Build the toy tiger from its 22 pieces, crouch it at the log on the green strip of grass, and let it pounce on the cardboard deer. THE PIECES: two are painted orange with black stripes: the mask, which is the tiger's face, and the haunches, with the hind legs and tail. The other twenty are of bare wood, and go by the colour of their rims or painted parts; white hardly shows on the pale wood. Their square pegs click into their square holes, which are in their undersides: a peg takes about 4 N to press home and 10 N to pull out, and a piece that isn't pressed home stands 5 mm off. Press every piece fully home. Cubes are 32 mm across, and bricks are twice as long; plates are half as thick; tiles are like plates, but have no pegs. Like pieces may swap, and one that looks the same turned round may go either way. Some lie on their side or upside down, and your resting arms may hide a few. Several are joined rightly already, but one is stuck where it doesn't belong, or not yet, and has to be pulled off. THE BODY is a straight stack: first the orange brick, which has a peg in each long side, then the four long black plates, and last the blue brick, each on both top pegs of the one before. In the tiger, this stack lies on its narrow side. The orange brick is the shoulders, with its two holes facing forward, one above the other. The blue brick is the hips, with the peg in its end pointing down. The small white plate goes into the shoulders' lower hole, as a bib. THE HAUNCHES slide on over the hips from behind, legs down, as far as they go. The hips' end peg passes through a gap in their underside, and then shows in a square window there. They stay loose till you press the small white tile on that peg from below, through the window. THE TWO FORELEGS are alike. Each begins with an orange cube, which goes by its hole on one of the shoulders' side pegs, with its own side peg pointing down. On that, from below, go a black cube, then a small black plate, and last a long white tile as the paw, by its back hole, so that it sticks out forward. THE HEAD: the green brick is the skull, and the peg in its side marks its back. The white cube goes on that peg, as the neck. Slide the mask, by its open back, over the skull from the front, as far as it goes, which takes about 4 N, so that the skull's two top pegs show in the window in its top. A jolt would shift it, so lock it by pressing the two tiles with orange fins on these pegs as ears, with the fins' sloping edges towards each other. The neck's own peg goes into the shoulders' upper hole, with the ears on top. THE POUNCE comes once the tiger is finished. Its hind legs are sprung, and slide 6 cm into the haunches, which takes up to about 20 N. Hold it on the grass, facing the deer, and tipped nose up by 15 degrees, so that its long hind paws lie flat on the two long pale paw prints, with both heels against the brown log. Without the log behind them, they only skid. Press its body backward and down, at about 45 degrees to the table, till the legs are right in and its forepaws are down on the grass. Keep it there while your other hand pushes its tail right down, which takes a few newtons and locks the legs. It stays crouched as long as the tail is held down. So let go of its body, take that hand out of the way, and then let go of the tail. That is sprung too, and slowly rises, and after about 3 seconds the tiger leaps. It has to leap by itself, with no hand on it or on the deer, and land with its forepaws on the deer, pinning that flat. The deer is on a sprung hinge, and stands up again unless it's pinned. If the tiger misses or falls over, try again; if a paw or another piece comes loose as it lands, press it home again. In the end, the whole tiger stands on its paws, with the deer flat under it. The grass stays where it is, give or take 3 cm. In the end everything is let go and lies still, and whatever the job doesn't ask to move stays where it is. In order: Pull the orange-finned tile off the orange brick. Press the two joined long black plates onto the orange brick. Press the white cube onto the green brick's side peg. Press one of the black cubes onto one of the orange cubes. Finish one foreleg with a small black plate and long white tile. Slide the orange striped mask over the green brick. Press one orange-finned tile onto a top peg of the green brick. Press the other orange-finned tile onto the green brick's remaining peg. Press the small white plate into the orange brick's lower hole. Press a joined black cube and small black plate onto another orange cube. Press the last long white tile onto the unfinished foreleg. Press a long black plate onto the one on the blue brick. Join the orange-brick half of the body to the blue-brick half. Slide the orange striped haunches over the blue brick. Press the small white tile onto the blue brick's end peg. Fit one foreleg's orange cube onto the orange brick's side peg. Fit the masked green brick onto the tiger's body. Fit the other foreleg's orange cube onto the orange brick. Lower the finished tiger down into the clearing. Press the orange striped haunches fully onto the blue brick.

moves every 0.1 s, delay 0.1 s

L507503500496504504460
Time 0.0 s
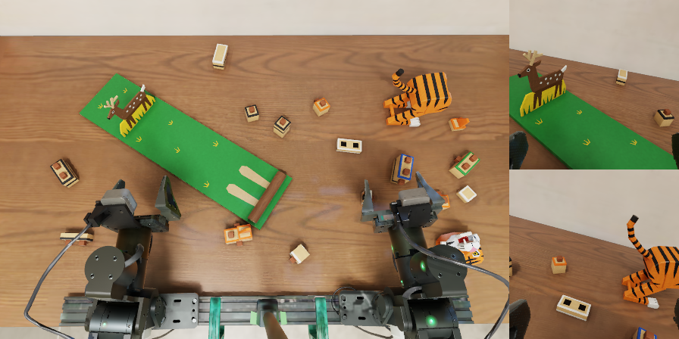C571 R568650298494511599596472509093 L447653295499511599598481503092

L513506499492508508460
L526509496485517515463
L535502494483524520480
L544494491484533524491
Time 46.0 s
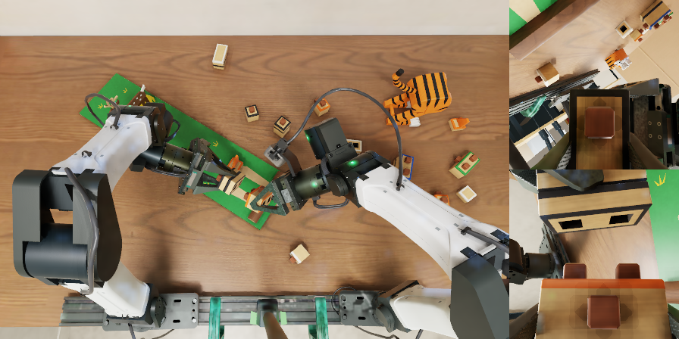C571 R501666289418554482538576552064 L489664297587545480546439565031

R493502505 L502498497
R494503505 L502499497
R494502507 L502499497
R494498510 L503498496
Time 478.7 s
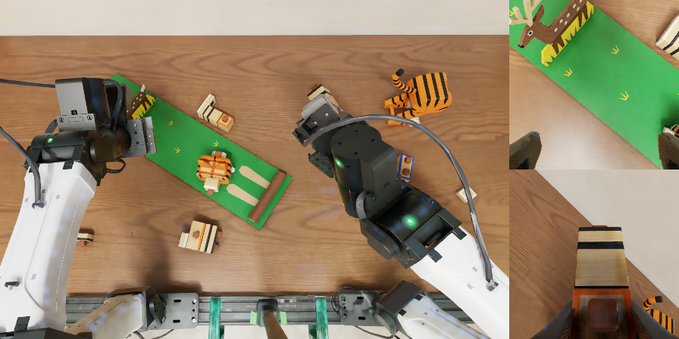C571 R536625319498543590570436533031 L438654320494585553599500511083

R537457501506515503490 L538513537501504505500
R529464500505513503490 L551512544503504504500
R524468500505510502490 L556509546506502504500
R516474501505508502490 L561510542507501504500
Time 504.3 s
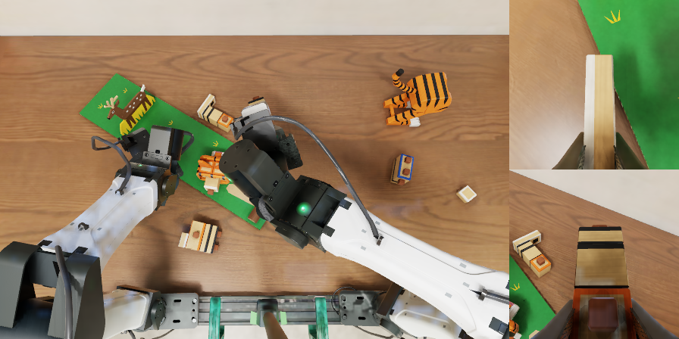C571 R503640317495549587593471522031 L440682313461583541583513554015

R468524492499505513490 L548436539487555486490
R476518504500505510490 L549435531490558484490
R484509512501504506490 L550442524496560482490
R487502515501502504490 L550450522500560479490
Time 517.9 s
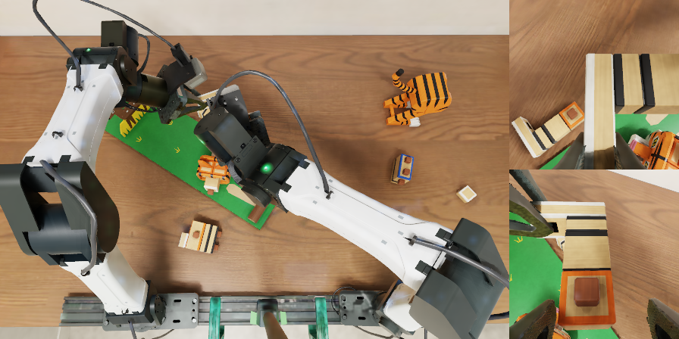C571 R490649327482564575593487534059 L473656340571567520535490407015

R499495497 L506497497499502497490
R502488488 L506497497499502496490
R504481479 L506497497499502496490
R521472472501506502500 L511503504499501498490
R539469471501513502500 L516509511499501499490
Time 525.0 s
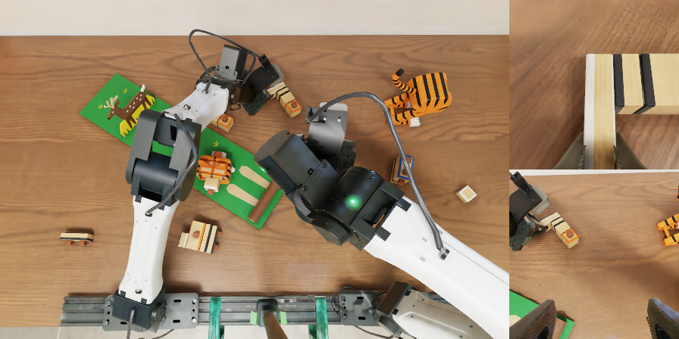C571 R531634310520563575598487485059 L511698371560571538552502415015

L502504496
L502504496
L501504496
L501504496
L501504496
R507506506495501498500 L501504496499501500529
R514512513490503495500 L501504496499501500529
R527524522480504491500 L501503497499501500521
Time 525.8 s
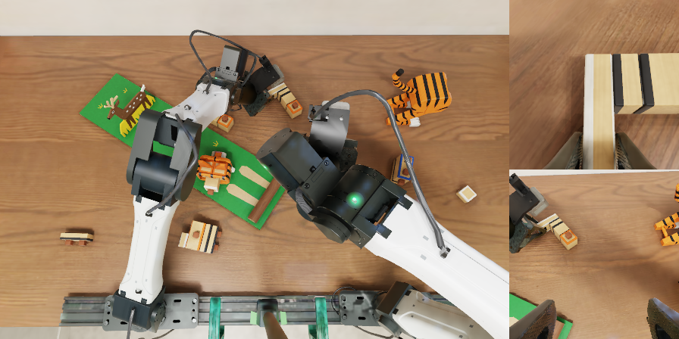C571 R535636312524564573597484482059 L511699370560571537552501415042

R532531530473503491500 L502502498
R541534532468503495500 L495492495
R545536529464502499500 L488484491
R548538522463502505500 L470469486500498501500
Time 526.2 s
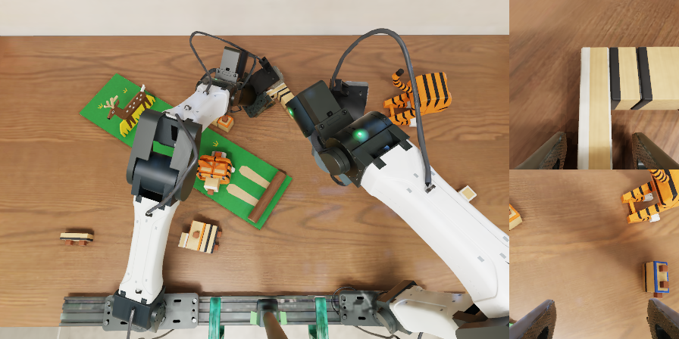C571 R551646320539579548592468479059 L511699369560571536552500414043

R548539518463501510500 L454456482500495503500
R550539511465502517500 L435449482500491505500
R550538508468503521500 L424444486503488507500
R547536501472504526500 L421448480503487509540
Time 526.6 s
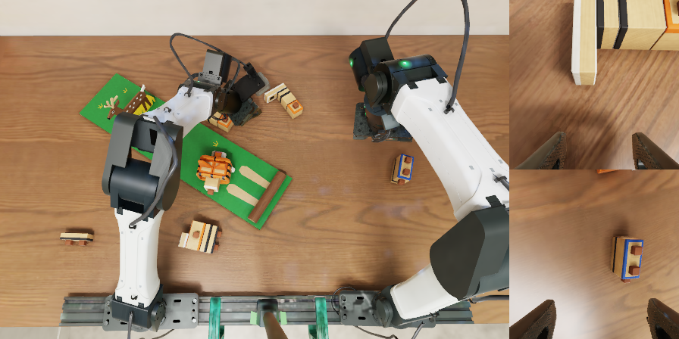C571 R574659324536593507592465481059 L498694360556576533556495418043

R543533499476504529500 L422456473501486510540
R535529496482504530500 L425464464499486511526
R530526497488505529500 L427468459498486511509
R515526497494503523500 L429472455498486512500
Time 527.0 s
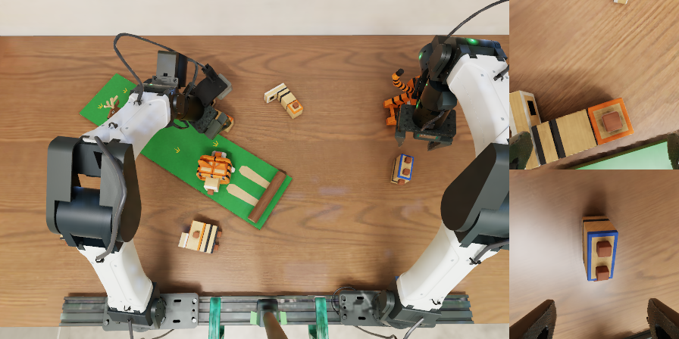C571 R596672320509596475596485476059 L472684345542584535570495429090

R504527499498501518500 L431476452497486512500
R493524500499498513500 L430481451495485513500
R488525497498498510500 L429486450493484514500
R489520497497498507500 L429489449491483515500
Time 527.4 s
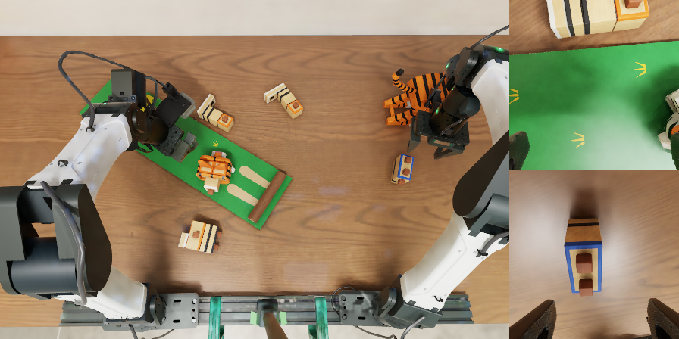C571 R599677319499597474596494474059 L453680329529590532580495440091

R491514498497499506500 L430491447489482515500
R492509499498499505500 L433491443487482515500
R492509500498500505500 L435491440486482515500
R492509500498500505500 L435491439484482515500
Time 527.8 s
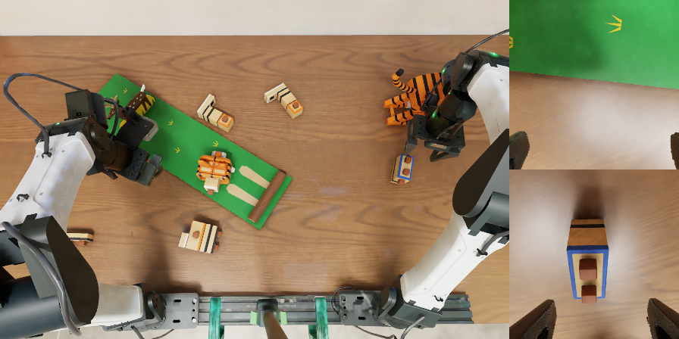C571 R598679319497596473597496475059 L431679307512598517592496462091

R493508500498500505500 L434493439482482514500
R493508500498500505500 L433496445480483513500
R493508500498500505500 L432497450478484511500
R493508500498500505500 L436499460479486509500
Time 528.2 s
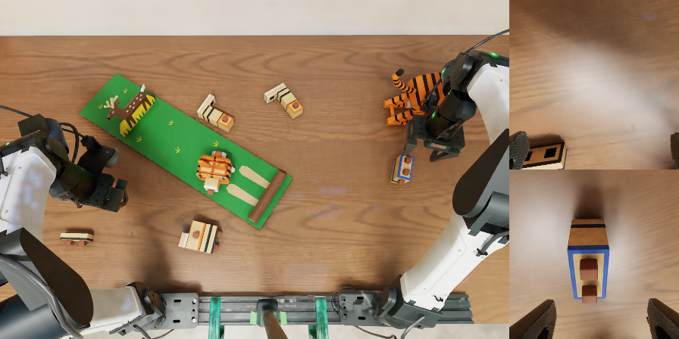C571 R598679319497596473597496475059 L415679289504600497598496482091

R493508500498500504500 L439500468482489509500
R494507500499500504500 L453504475488493507500
R496503501 L464509479491496506500
R497502500 L477511486495499505500
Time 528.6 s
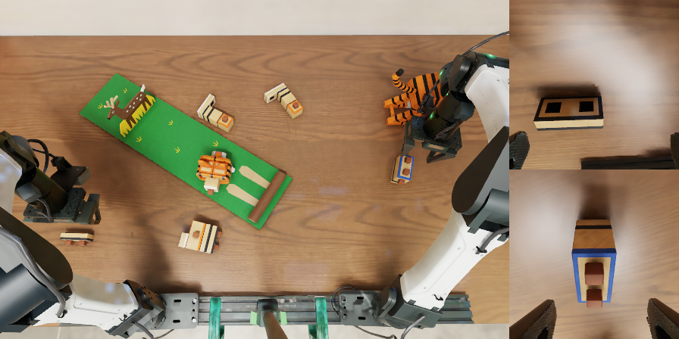C571 R597681319495596472597498475059 L401683278503597478600496497091

R497502500 L484511490498501505500
R498502500 L491506491498501503500
R498502500 L495502489497501501500
R498502500 L494499492497501501500
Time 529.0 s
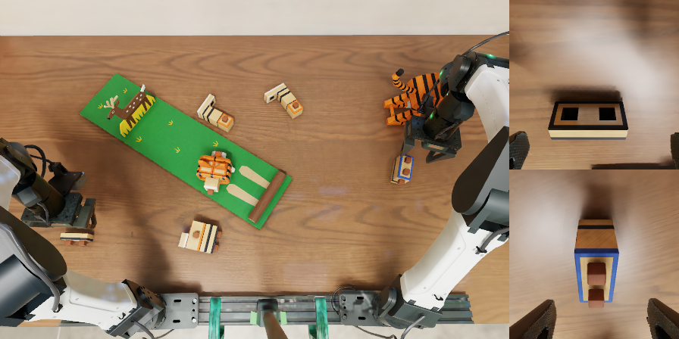C571 R597681319494596472597499475059 L397687277500597477600499498091

R498502500 L494498492
R498502500 L494498492
R498502500 L494497493
L494497493
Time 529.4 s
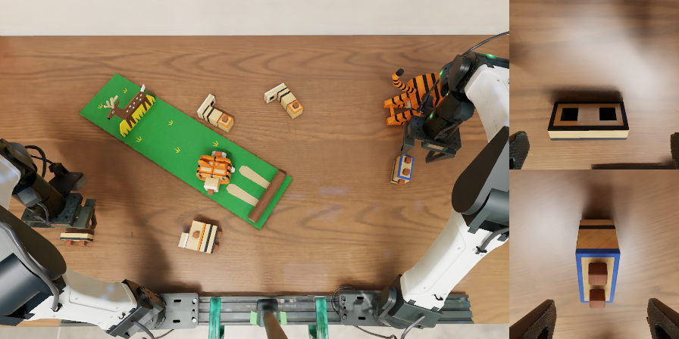C571 R597681319493596472597499475059 L397687277500597477600499497091

L494497493
L494497493
L494497493
L496497494
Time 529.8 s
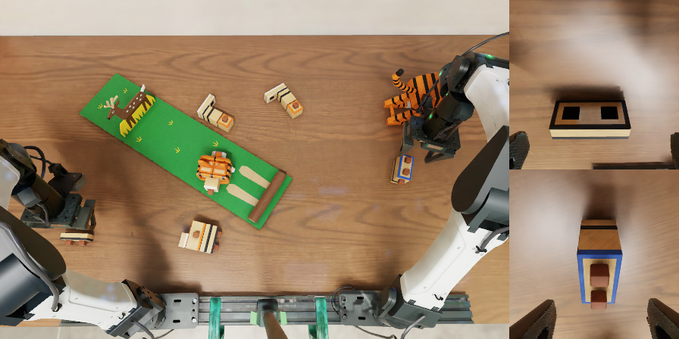C571 R596681319493596472597500475059 L396687276500597476600500497091

L497498497
L498498499
L499498499
L499498499
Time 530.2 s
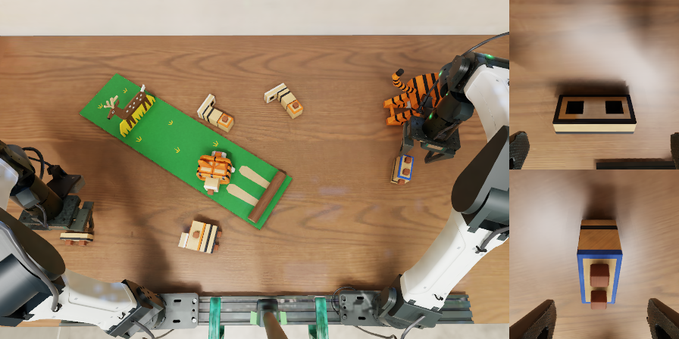C571 R596681319493596472597500475059 L396687275499597475600500497091

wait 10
R499508498 L499506500
R497516496502500499500 L499514498500499502500
R496524492 L500520495
R495525489 L503524492
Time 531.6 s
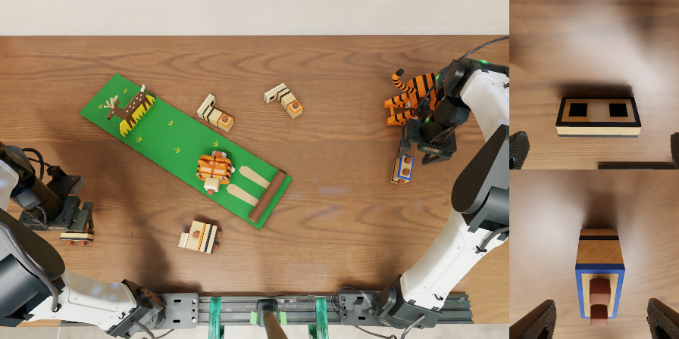C571 R596688318493596473597500475059 L395689275497597476600502497091

R497517492 L503522492
R497512494 L503521492498499498500
R499504498 L503516493498500498500
L504511495498500498500
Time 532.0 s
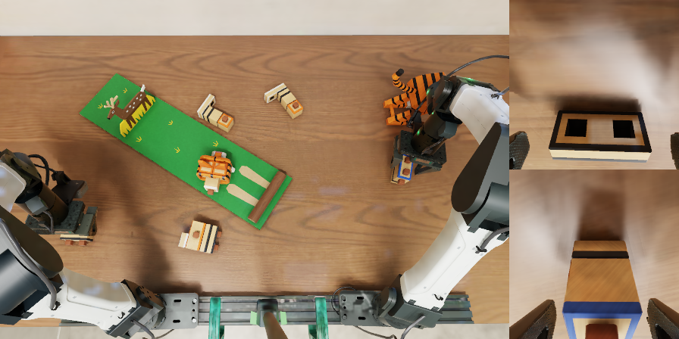C571 R596694316493596473597500475059 L395693274497597476600503498091

R499497500 L504508496498500498500
R499497500 L504508497
R499497500 L503508497
R500496501 L503508497
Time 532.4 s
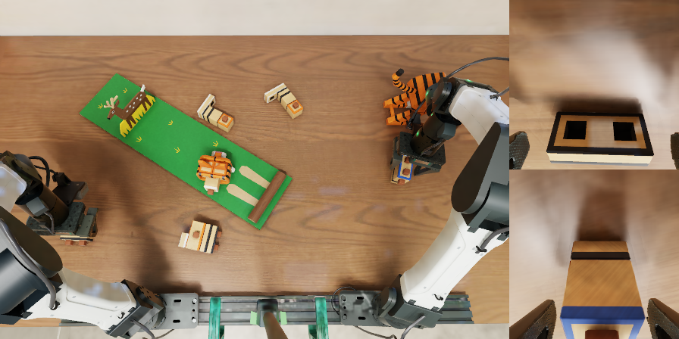C571 R596694315493596472597500475059 L395694274497597476600503498091

R500496501 L503508497
R500496501 L503508497
R500496501 L503508497
R500496501 L503506497
R500496501 L502504498
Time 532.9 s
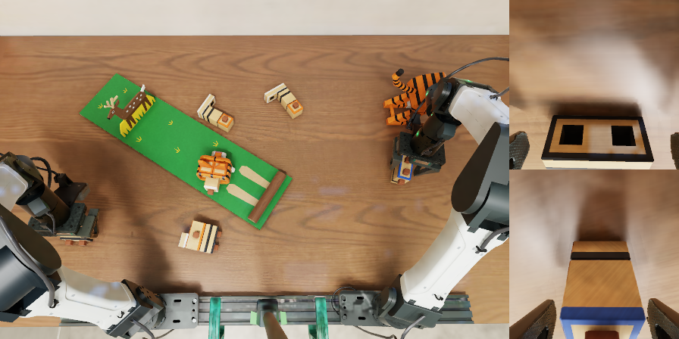C571 R596694315493596472597500475059 L395695273498597475600501498091

R500496501 L501502500
R500496502
R500495502
R500495502
R500495502
R500495502
R500495502
R500495502
R500495502
R500496502
R500497501
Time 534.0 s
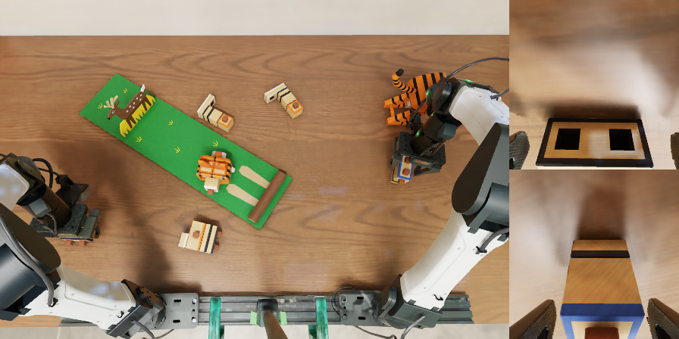C571 R596694315493596473597500474059 L396696273498597474600501498091

hold
hold
hold
R500500501500500500460 L500500500500500500460
R500500500500500500460 L500500500500500500460
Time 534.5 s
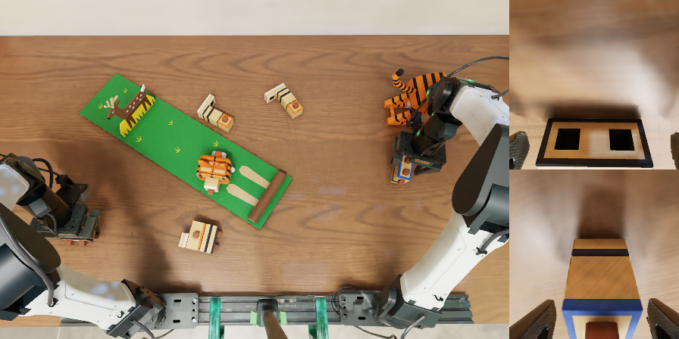C571 R596693315493596473597500474038 L396696273498597474600501498070

R500500501501500500462 L500500500500500500460
R500500501500500500470 L500500500500500500460
R500500500500500500469 L500500500500500500460
R500500500500500500469 L500500500500500500460
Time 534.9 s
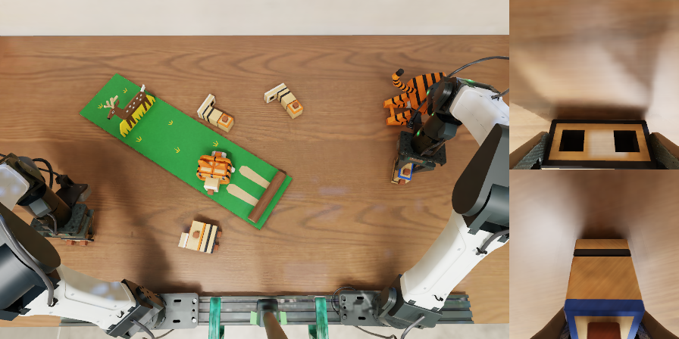C571 R596693315493596474597500474031 L396696273498597474600501498063

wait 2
R500488500 L500488500
R500477500 L500476500
R491459502505499497490 L505463519505499499490
R483445508511497493490 L505452543512497500490
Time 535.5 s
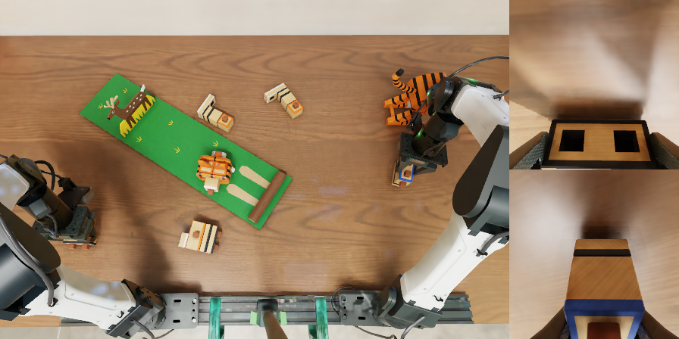C571 R595690313493595471597500474031 L398694270503595470600497498063

R466438504518495488490 L513451567519494499490
R454441495521495485490 L527456579522492495490
R446453484525496485490 L541459579521489490490
R444463480529497486490 L549460577520488486490
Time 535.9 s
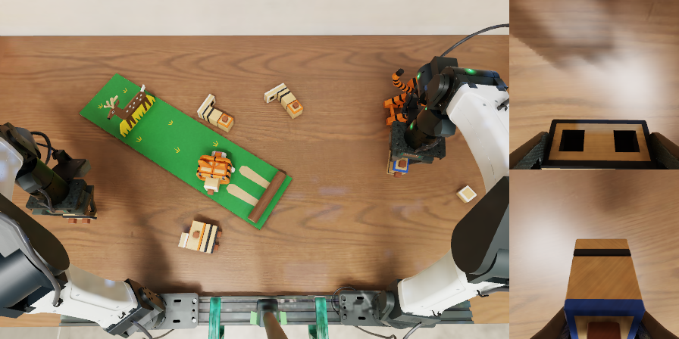C571 R578667313506600498598493484031 L404680289507598484600493500063

R440478486533499491490 L557461571517488483490
R437488495537501495490 L562462566514488480490
R435498500536503503490 L569466561512489477490
R436503499533504508490 L573469558510489476490
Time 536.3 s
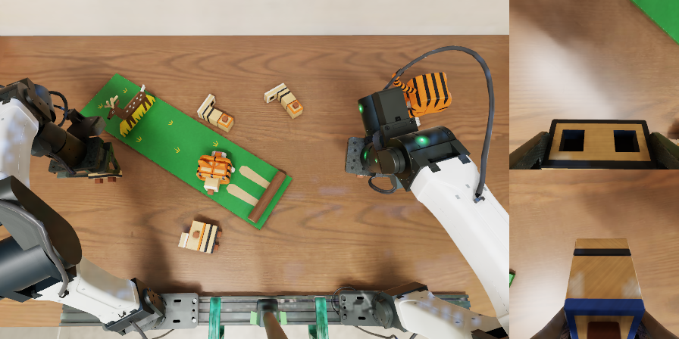C571 R555659311507592538600496491031 L420672307521598497598479505063

R439503499529506514490 L579478552507490474490
R441502500525506517490 L582484549504491472490
R443505503520505519490 L586489542501492471490
R444507506517505519490 L588490539500493470490
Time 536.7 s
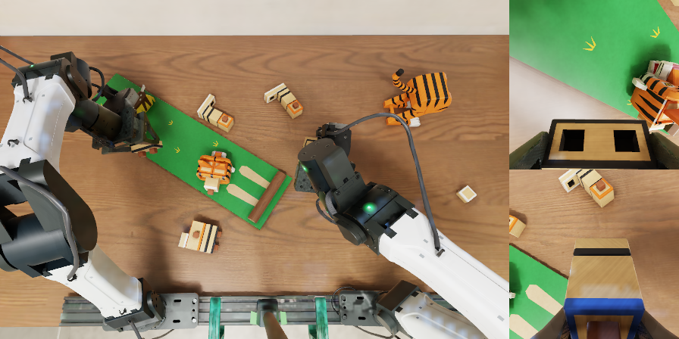C571 R528658311487571569598519498031 L443670321543590503590457510063

R448514505512504517490 L587487530497494471490
R453521503508503514490 L585484524495495471490
R461522499505503512490 L577482516493496473490
R466519497504502511490 L571481511493498475490
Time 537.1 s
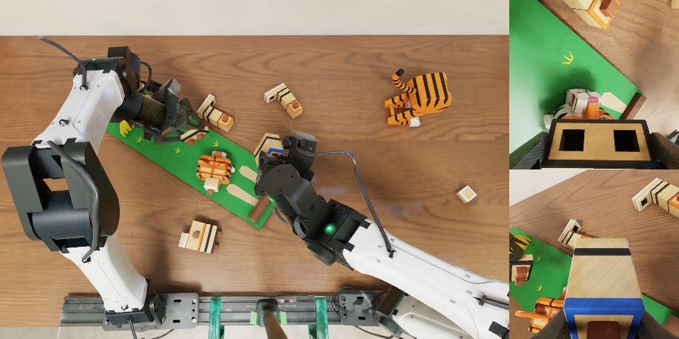C571 R506657312469552580590544506031 L469672329564577501576437515063

R474518495503502509490 L554479500494498480490
R479518496502502507490 L541478491496498485490
R486518497501502504490 L526479485497498490490
R491518498500502502490 L517478481499499493490
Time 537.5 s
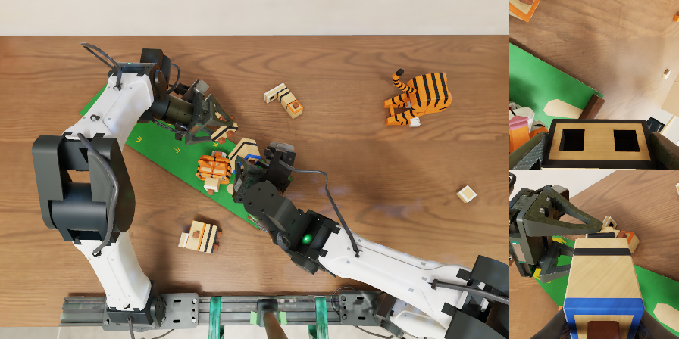C571 R495658309460541582581557511031 L484672329575566497565427522063

R497516500499503500490 L512474489503500494490
R501515501499503498490 L510474495504500495490
R503514502499503497490 L509478498504501496490
R503514503499503496490 L509481498503501496490
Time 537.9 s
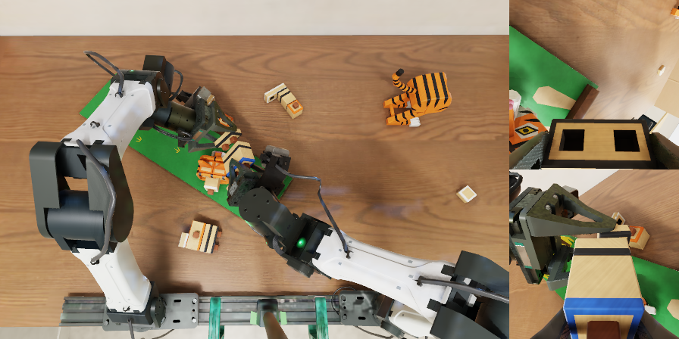C571 R493659308458539582579560511031 L486671325576565497563427524063

R503514503499503496490 L508481498504501496490
R503514503499502496490 L508481498504501496490
R502514502499502496490 L508481498504501496490
R502514503499502496490 L508480499504501496490
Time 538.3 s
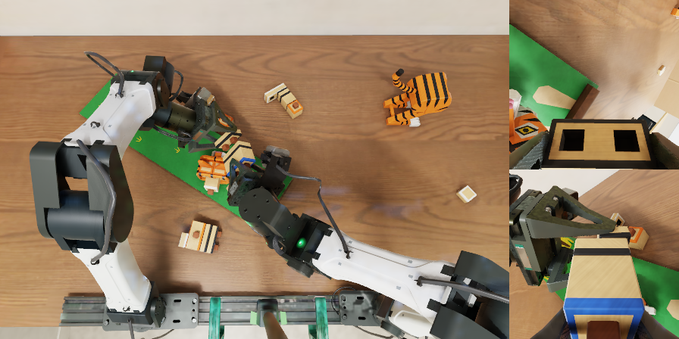C571 R493659308459539582579560511031 L486671325576565496563427525063

R502514503499502496490 L508480499504501496490
R502514503499502496490 L508480499504501496490
R502514503499502496490 L508480499504501496490
R502514503499502496490 L508480499504501496490
R502510502499502497490 L508480499504501496490
R502504502 L507482499504501497490
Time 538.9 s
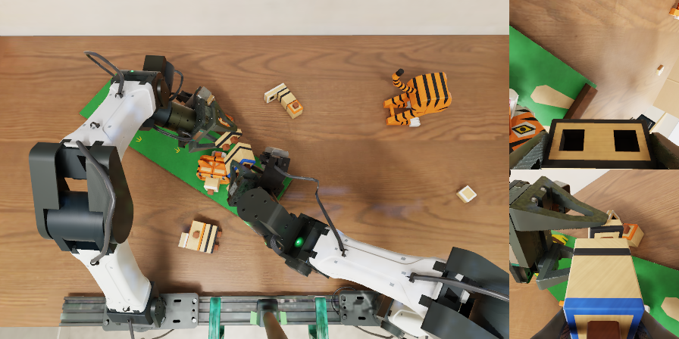C571 R493662309460541582581558510031 L486670325577564497563426524063

L505488499502501498490
L502495500
hold
hold
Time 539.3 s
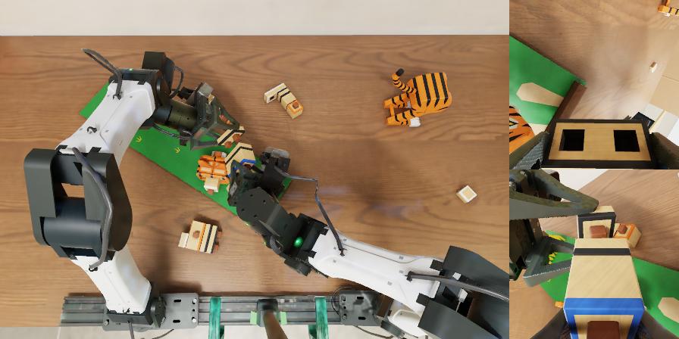C571 R494663309461542582581558509031 L488666325578562498561424522063

L501499501
L501499502
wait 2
L501499502
hold
L501499502
L500499502
L500499502
L503500499501501499490
L506501495500501498490
L507502492500501497490
L507503489499501497490
L504501487
